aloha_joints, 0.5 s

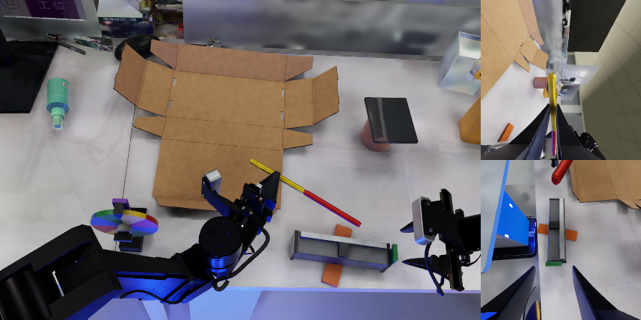R joints -28 107 80 -80 -37 -120, 298 -341 103, 5 63 -77, 100 -6 1, 55. L joints -54 118 57 63 -26 -88, 380 -92 157, 88 -48 -1, 1 0 100, 10. Camera -4 -1 857, 51 -3 -86, 6 -100 7
[-0.945, 2.053, 0.999, 1.098, -0.446, -1.537, 0.11, -0.490, 1.861, 1.390, -1.390, -0.643, -2.099, 0.63]

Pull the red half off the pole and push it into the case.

[-0.945, 2.053, 0.999, 1.098, -0.446, -1.537, 0.00, -0.328, 1.569, 1.358, -1.326, -0.708, -1.564, 0.37]
